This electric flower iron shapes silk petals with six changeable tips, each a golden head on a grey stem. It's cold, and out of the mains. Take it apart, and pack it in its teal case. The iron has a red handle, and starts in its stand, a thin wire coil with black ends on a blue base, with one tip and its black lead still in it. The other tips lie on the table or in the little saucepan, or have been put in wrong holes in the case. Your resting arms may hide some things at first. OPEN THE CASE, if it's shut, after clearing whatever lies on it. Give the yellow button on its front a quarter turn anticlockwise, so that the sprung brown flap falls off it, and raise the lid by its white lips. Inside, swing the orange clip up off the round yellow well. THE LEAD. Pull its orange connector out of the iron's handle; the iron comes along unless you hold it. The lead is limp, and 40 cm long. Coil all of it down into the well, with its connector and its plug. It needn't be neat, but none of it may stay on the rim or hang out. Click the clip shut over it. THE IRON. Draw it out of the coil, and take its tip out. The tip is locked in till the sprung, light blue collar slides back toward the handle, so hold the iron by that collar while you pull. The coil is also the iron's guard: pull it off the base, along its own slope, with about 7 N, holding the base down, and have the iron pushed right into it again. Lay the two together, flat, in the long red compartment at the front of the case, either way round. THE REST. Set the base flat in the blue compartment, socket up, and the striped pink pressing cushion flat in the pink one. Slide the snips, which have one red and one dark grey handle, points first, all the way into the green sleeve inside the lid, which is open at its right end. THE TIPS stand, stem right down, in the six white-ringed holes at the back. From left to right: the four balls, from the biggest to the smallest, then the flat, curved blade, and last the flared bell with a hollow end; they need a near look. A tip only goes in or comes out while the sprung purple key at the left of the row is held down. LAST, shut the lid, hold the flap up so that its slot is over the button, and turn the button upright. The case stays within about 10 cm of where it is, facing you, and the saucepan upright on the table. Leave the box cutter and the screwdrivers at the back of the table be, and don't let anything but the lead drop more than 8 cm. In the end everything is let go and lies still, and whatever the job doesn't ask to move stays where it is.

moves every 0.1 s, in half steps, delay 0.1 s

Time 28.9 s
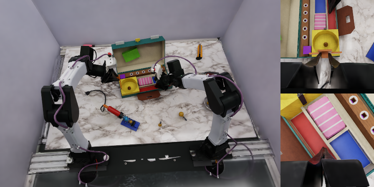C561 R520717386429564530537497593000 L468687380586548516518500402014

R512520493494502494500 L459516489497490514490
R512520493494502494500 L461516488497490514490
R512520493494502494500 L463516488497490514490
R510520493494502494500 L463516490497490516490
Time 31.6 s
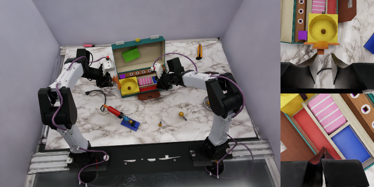C561 R523714384434570526539502592000 L460691376579559517524497403029

R476362475501506508500 L491464481493500486500
R469364482507506512500 L486462469485500487500
R456348495515504515500 L482460471479494489500
R452342503521506519500 L489462479475488490500
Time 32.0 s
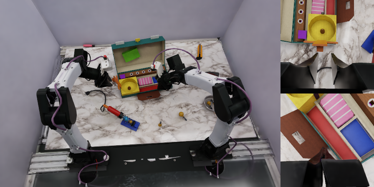C561 R523706377437574522542510590000 L459689375580557516524494403029

R461362511523504517500 L497472484479490491500
R461364511525504518500 L497476486477486489500
R450362509527504520540 L495476484473484490500
R438350508531506522540 L491474481469480490500
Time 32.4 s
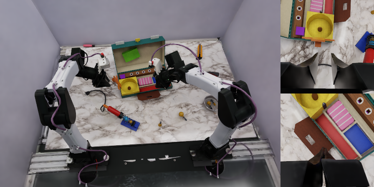C561 R519697375436573524544510589003 L457687373580557515528486405029

R443360512531504522540 L495476486475484492500
R441350512536504526528 L495478482471484492500
R436362502534504526524 L495478480471482492511
R421366489534504528514 L493476478467480490511
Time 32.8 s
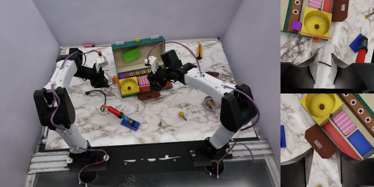C561 R513690372435571527545508589058 L455685370580558515535475410030

R428376495534500528500 L493482484473484492508
R426374495536500532500 L495480482476484494500
R425382493534504532500 L495480482474484494500
R416390479532506532500 L493482478469480492500
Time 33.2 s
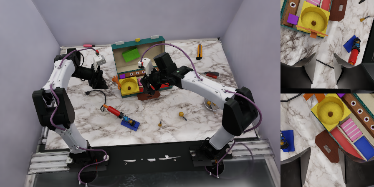C561 R505685367433569529545505589065 L454684368580558514541464416039

R407398464530504532500 L488482477467480492500
R409404462526504532500 L488480477467478492500
R414404468526508534500 L490480475466480494500
R416400471526508534500 L492482474466480494500
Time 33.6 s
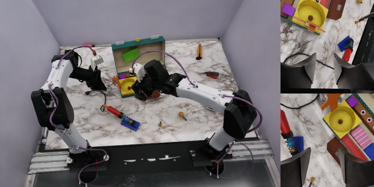C561 R494684358431566531543503590065 L452684365580558513547452425039

R414406468524506536500 L492482472466480494500
R412412466524504536500 L490484473466480494500
R412422466522504537500 L490484473466480494500
R412440466520506537500 L490486471464478494500
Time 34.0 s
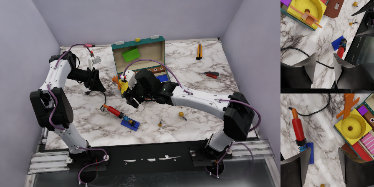C561 R484683349428561533543501590065 L451683362581558512551442437039

R412456470518506537500 L490486469462478496500
R418466475516506535500 L490488469464480496500
R420472479516506535500 L490490463460478497500
R423472481516506537500 L487490459456478497500
